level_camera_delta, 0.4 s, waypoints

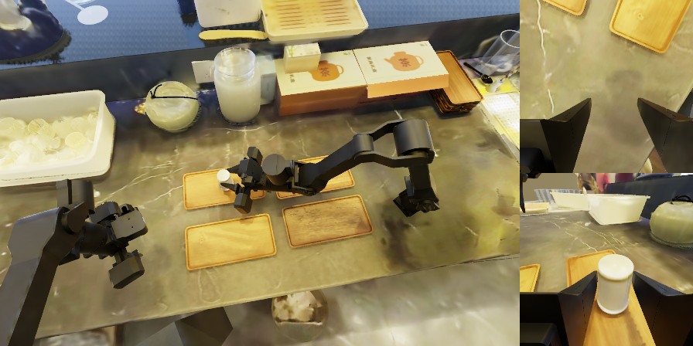R -97 667 296, -93 31 19, 20 0 98, 37. L -307 626 98, 12 99 7, 53 0 -85, 56. Camera 732, 0 91 42, 100 0 0

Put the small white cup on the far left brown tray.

R500507500500500500528 L500500500500500500501
